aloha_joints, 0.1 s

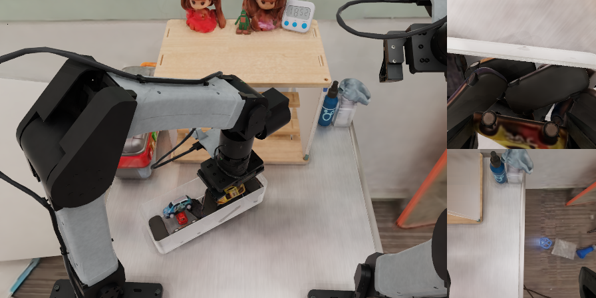R joints -12 77 99 -85 -5 -11, 271 -271 319, 47 0 -88, 1 -100 1, 98. L joints -47 101 70 -61 -5 -87, 216 18 69, 4 9 -99, 64 -77 -5, 65. Camera -158 1 661, 62 4 -78, 4 -100 -2
[-0.828, 1.766, 1.219, -1.062, -0.094, -1.518, 0.66, -0.210, 1.336, 1.727, -1.484, -0.094, -0.198, 1.00]

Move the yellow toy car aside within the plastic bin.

[-0.828, 1.766, 1.219, -1.062, -0.095, -1.520, 0.63, -0.210, 1.336, 1.727, -1.484, -0.094, -0.198, 1.00]
